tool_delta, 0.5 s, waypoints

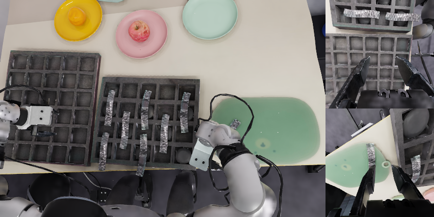R 19 792 87, 5 100 1, -91 4 40, 36. L -454 741 138, 34 94 -2, -2 -1 -100, 58. Camera 867, -15 96 22, 99 16 0

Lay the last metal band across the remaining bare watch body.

R475467509500499508501 L500500500500500500501
